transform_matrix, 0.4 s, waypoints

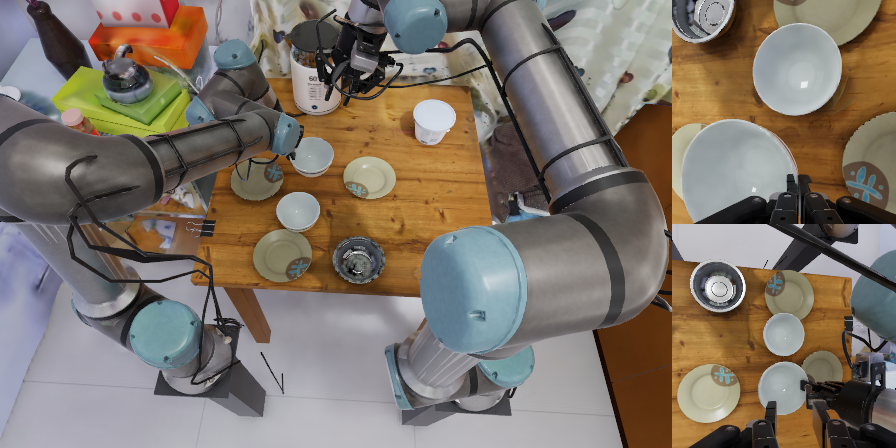R 446 17 396, 0 29 -96, 0 96 29, 33. L 497 138 148, 0 -29 -96, 0 96 -29, 4. Camera -198 -11 981, 51 2 -86, 5 -100 1
right matrix: -1.000 0.000 0.004 0.446 0.001 0.957 0.291 0.017 -0.004 0.291 -0.957 0.396; gripper: 0.033
left matrix: -1.000 -0.003 -0.001 0.497 -0.002 0.956 -0.293 0.138 0.002 -0.293 -0.956 0.148; gripper: 0.004

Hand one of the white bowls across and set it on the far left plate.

right matrix: -1.000 0.000 0.003 0.446 0.001 0.957 0.291 0.017 -0.003 0.291 -0.957 0.395
left matrix: -1.000 -0.005 -0.003 0.509 -0.004 0.956 -0.292 0.300 0.004 -0.292 -0.956 0.089; gripper: 0.000
